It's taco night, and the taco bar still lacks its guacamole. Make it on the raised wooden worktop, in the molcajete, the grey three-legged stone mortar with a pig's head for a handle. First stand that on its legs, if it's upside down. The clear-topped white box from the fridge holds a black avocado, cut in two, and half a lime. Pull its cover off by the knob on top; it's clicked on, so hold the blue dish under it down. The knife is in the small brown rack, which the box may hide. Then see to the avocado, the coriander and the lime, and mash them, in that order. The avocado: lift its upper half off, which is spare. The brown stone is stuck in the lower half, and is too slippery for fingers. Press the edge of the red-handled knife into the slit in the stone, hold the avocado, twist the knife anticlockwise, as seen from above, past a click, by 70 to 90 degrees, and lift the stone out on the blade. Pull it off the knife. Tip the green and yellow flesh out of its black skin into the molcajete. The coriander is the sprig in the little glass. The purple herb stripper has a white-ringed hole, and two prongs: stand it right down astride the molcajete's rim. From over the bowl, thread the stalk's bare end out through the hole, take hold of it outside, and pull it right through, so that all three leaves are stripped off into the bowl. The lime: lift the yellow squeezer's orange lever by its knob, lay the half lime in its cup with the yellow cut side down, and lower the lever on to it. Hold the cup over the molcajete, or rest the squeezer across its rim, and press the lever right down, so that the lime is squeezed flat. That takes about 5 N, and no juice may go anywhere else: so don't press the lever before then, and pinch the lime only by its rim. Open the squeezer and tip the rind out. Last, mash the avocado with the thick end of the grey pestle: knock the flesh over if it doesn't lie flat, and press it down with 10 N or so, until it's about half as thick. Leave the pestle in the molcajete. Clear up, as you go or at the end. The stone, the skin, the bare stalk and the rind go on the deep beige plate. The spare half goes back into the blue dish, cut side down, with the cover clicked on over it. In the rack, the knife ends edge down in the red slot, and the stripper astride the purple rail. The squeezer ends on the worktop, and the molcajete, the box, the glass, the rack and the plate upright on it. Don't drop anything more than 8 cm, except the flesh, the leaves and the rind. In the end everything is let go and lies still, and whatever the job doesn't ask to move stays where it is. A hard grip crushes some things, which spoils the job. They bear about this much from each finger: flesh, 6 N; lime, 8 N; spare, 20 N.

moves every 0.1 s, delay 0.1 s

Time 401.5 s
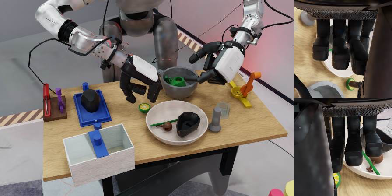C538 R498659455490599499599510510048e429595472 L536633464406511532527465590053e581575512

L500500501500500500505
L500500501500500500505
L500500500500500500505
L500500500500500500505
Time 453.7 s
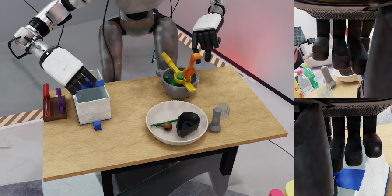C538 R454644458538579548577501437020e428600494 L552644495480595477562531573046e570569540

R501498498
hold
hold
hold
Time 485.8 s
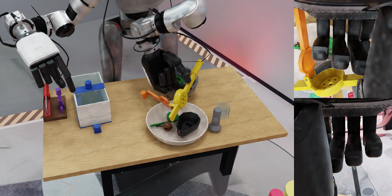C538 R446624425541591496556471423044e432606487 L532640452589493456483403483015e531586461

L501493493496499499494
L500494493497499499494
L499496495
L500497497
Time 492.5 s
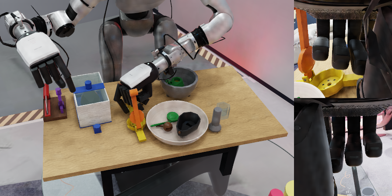C538 R446624425541591496556471423045e432606487 L489666451485599506594512533015e560607489

L494501500
L495500501499500501540
L497499501499500501540
L498499501498500501524
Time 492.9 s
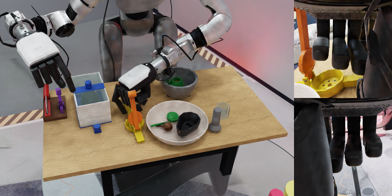C538 R446624425541591496556471423045e432606487 L488667450484599506593513534035e558608489

L498499502499501500509
L497499502499501500506
L498500502500501500505
L499500501500501500505
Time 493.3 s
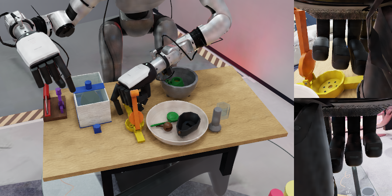C538 R446624425541591496556471423045e432606487 L488666450484599505593513533038e558608489

L500500501500501500505
L500500501500500500505
L500500500500500500505
L500499499499500500505
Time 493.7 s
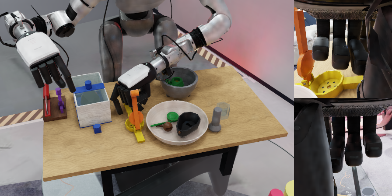C538 R446624425541591496556471423045e432606487 L488666450484599505593513533038e558608489

L500500500500500500505
L500499500500500500505
L499492507500500500505
L499485515500500500505
L505479517500497499505
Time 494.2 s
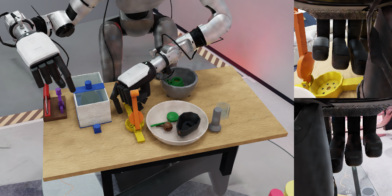C538 R446624425541591496556471423045e432606487 L488665452484599505594513533038e559608490

L511478515501494498505
L523479505502488496505
L531482498503485494505
L527487495503487495505
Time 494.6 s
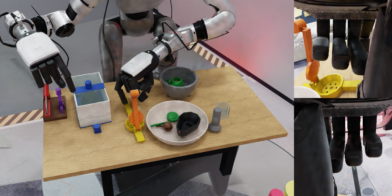C538 R446624425541591496556471423045e432606487 L495658456489599506590507543038e563606494

L529488492502486496505
L533489492502484496505
L529490493501486496505
L530489491501485497510
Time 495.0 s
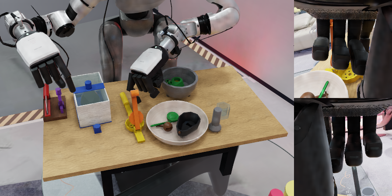C538 R446624425541591496556471423045e432606487 L503655455493599508583502556039e566605496

L534490490501483497510
L529491491501485498507
L530491490500484498510
L535491489500482498510
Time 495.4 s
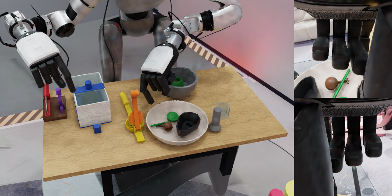C538 R446624425541591496556471423045e432606487 L512652452494599509572498569044e568603498

L530492491500485499508
L531491489499484500506
L535491489499482501505e506496511
L530493491499485501505e505497511
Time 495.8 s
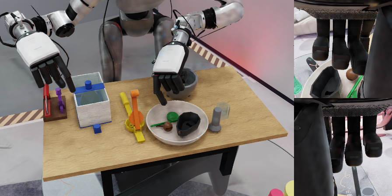C538 R446624425541591496556471423045e432606487 L524649450493599508556497583048e570602500

L530492489499484503505
L533492487499482505505
L538493486500479507505
L538493485499478509505
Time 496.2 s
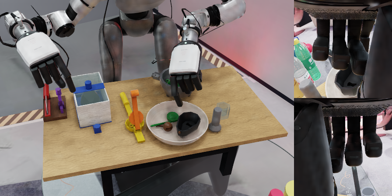C538 R446624425541591496556471423045e432606487 L532648447488599506541499591048e572600503

L535493485500479511505
L534494485500480512505
L531494485500481513505
L528495486500483514505
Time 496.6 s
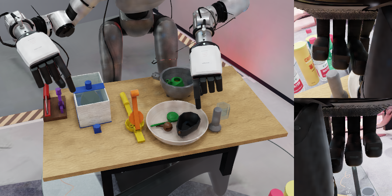C538 R446624425541591496556471423045e432606487 L543646443474596503518502598048e574597505

L521495488500488510505
L519496488500490509505
L518497489500490508505e499502507
L518498490500490508505e498503508
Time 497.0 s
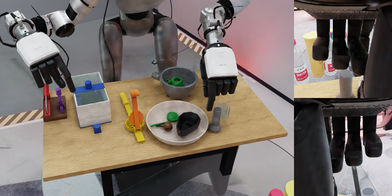C538 R446624425541591496556471423045e432606487 L549646440458591499501502600048e575595508

L515496490499493505505
L514498492500494505505
L513499493501494506505
L514500493501493507505
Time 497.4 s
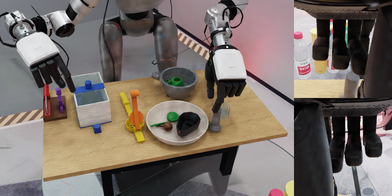C538 R446624425541591496556471423045e432606487 L551645438452588497495501600049e575596509

L514499492501493507505
L513499493501494506505
L511499495500496503505
L509499497500497501505
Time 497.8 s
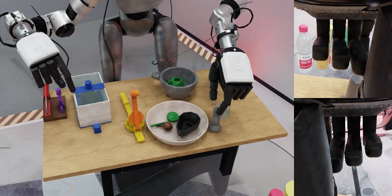C538 R446624425541591496556471423045e432606487 L553646436444583495488498599049e574597510

L507499498500498500505
L507498498499498499505
L506498498499499499505
L506498498499499499505
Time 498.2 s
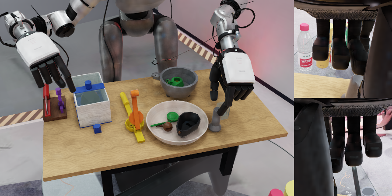C538 R446624425541591496556471423045e432606487 L554646436444583494488498599049e574597510

L505498498499499499505
L504499499500499499505
L503500500500499499505
L502500500500500499505
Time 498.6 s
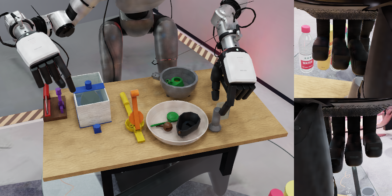C538 R446624425541591496556471423045e432606487 L555645435444583493487499599049e574597510

L501500500500500500505
hold
hold
hold
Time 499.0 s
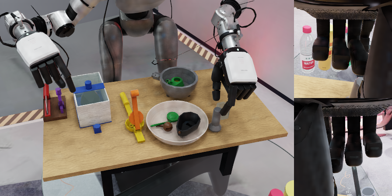C538 R446624425541591496556471423045e432606487 L555645435445583493487499599049e574597510

hold
L498506500
L498511500
L497515500
L497513499
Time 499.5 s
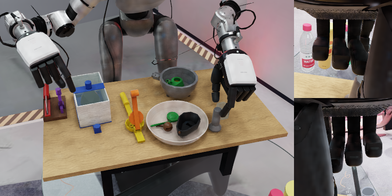C538 R446624425541591496556471423045e432606487 L555648436444583493486499599049e574597510

L498511499
L499506499
L498505498
L498506498
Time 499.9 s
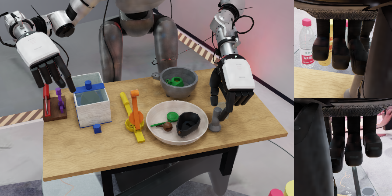C538 R446624425541591496556471423045e432606487 L554651436444583494486498599049e573599510

L497508499
L498507499
L498504499499501499460
L498501499499501499460
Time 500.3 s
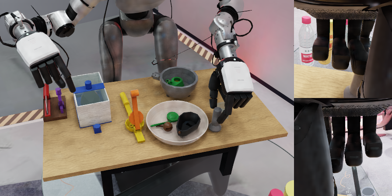C538 R446624425541591496556471423045e432606487 L554654436444583493486498599044e572600510

L498500499499501500469
L498500499500501500486
L498500499500501500486
L499500499500500500486
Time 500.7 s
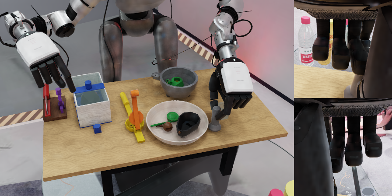C538 R446624425541591496556471423045e432606487 L554654435445583493486499599023e572600510

hold
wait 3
L500484500
L502468501
L503455500
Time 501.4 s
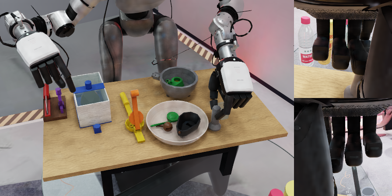C538 R446624425541591496556471423045e432606487 L554650436445583495487498599023e573598510

L504451499
L500453501499504501490
L497453501499507501490
L491462503499515501490
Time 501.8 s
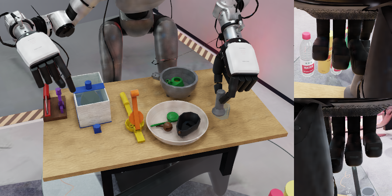C538 R446624425541591496556471423045e432606487 L555636436445583495489498599023e577593509

L485472507500520501490
L483480510499523500490
L483483511498523500490
L483487516499523501490
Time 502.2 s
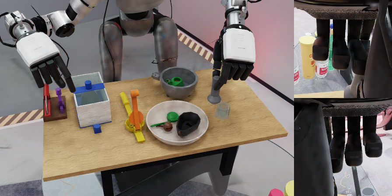C538 R446624425541591496556471423045e432606487 L550628440446583510515498599023e579586512

L482488519499524501490
L482491524499524501490
L481492527498524501490
L481494532499524502490
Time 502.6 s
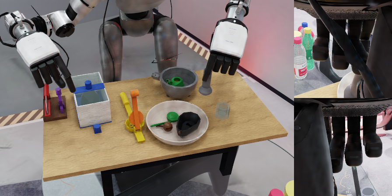C538 R446624425541591496556471423045e432606487 L545626448451584525543498590023e579584517

L480495535499523502490
L486496524499516502490
L486497525499514503490
L485499530500516503490
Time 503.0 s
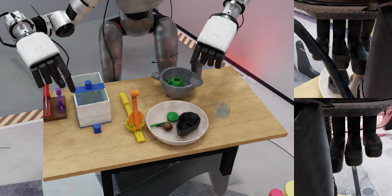C538 R446624425541591496556471423046e432606487 L541626457458584534560498580023e578584521

L486500531501514503490
L485500532500515502490
L484502535500515503490
L483503537500516503490
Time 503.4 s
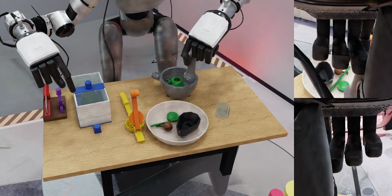C538 R446624425541591496556471423046e432606487 L536627468465584541575499566023e576585526

L484506537501515502490
L485507535501513502490
L486507532501512503490
L487505527501510504490
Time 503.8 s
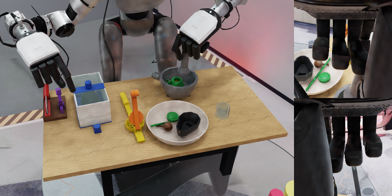C538 R446624425541591496556471423046e432606487 L533631479473585546584497554023e573586531

L488503522502508504490
L489505516502504505490
L491507511502502505490
L491507508502501505490
